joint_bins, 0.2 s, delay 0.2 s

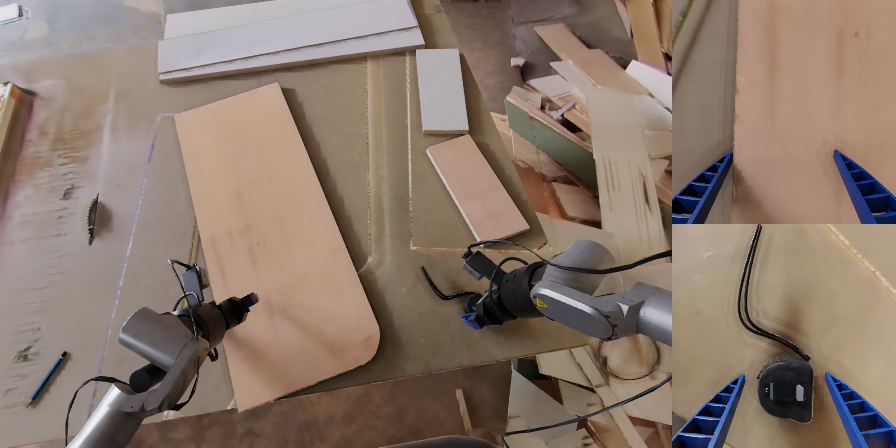R joints -36 -77 61 -100 105 -43 91, 342 -316 25, 20 19 -96, 54 -84 -5, 79. L joints -20 43 -28 -102 -146 -67 -143, 423 213 29, 43 -14 -89, 24 -93 26, 99. Camera 150 -27 882, 46 -2 -89, -15 -99 -6

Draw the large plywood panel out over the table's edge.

124 112 123 111 119 120 132 199 153 142 148 100 138 143 118 206
